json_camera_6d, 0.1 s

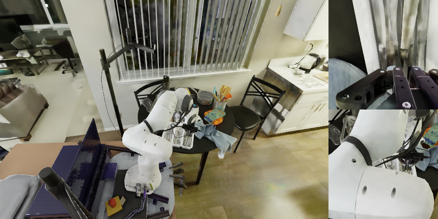R 236 235 1551, -3 77 63, -94 -24 25, 9. Camera 1211, 0 -76 -65
{"arm": {"position": [0.236, 0.235, 1.551], "rotation": [-0.348, 0.583, -0.734, -0.937, -0.245, 0.250], "gripper": 0.009}}

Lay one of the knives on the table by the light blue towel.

{"arm": {"position": [0.230, 0.227, 1.516], "rotation": [-0.342, 0.429, -0.836, -0.936, -0.232, 0.264], "gripper": 0.000}}
